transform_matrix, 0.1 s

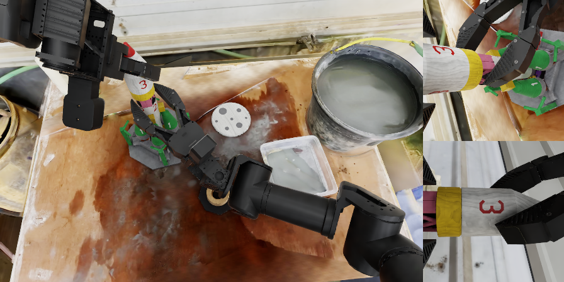R 546 124 222, 74 63 26, 65 -76 0, 60. L 549 124 306, 51 -18 -84, 33 95 0, 72. Camera 155 -5 761, 44 -3 -90, -7 -100 0
right matrix: -0.199 0.648 0.735 0.546 -0.165 -0.762 0.626 0.124 0.966 0.003 0.259 0.222; gripper: 0.060
left matrix: -0.796 0.326 0.510 0.549 0.274 0.945 -0.177 0.124 -0.540 -0.002 -0.842 0.306; gripper: 0.072

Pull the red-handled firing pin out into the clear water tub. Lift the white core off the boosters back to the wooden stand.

right gripper: 0.061
left matrix: -0.796 0.329 0.508 0.548 0.278 0.944 -0.177 0.123 -0.538 0.001 -0.843 0.307
